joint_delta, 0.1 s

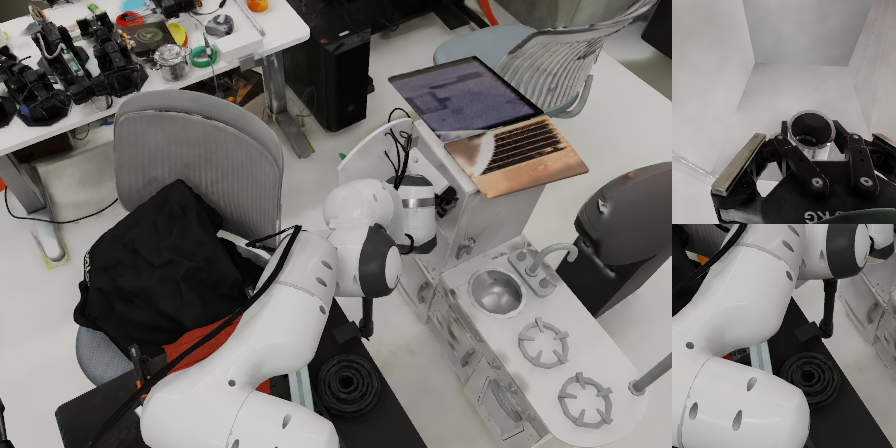R joints -45 90 -21 -47 -92 162 -46, 716 457 34, 84 9 -53, 10 -100 -1, 56. Camera 27 -209 1260, 26 49 -83, 89 -46 0

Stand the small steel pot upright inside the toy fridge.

R499502504507516494476460
